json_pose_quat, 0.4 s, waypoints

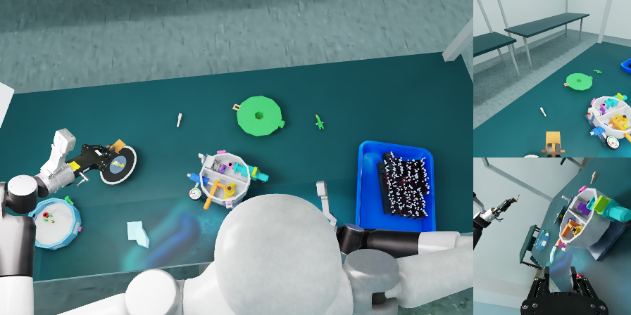R 237 -55 155, 44 89 -15, 36 -33 -88, 34. L 427 389 324, 62 -60 -51, -73 -68 -7, 4. Camera 8 51 1260, 36 -2 -93, -9 -100 -1
{"right": {"position": [0.237, -0.055, 0.155], "rotation": [0.581, -0.759, -0.009, -0.294], "gripper": 0.034}, "left": {"position": [0.427, 0.389, 0.324], "rotation": [0.167, 0.790, -0.361, 0.467], "gripper": 0.004}}

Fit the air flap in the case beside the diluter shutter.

{"right": {"position": [0.237, -0.055, 0.154], "rotation": [0.581, -0.759, -0.010, -0.295]}, "left": {"position": [0.428, 0.298, 0.329], "rotation": [0.175, 0.714, -0.561, 0.380], "gripper": 0.000}}
